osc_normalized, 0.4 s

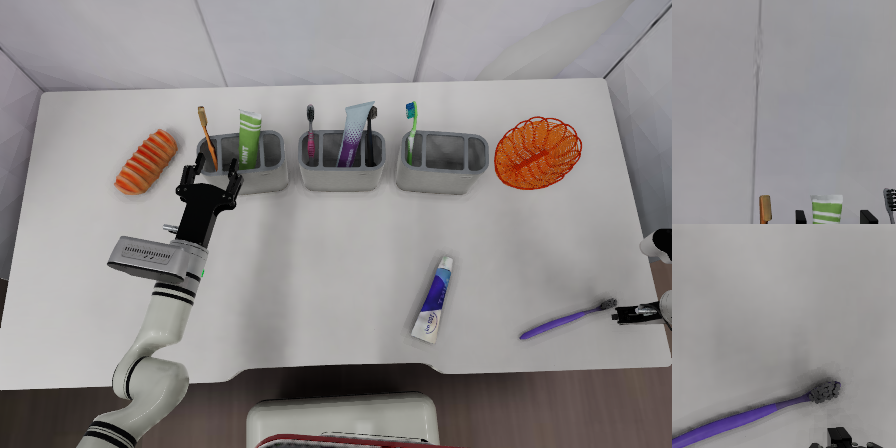R 234 -483 45, 0 0 -100, -1 -100 0, 0. L 465 199 189, 98 -21 -8, -20 -98 3, 48. Camera 151 21 877, 30 -1 -95, -2 -100 1

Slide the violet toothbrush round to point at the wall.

[0.004, -0.013, -0.201, 0.000, 0.000, 0.000, 1.00, 0.000, 0.000, 0.000, 0.000, 0.000, 0.000, -0.60]
